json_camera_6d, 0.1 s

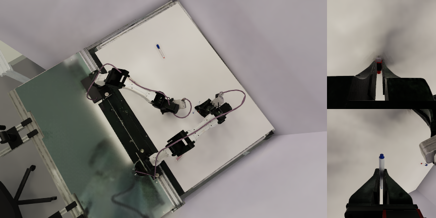R 210 -8 1238, -28 -43 86, -70 -52 -49, 8. L 22 0 1323, 36 12 92, 15 97 -19, 13. Camera 1318, 0 -18 -98
{"right": {"position": [0.210, -0.008, 1.238], "rotation": [-0.654, 0.740, 0.156, -0.701, -0.516, -0.492], "gripper": 0.008}, "left": {"position": [0.022, 0.000, 1.323], "rotation": [0.919, -0.210, -0.333, 0.154, 0.970, -0.187], "gripper": 0.013}}

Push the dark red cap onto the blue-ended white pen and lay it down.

{"right": {"position": [0.210, -0.008, 1.238], "rotation": [-0.654, 0.740, 0.157, -0.701, -0.516, -0.493], "gripper": 0.000}, "left": {"position": [0.016, -0.006, 1.298], "rotation": [0.926, -0.215, -0.311, 0.163, 0.969, -0.184], "gripper": 0.000}}
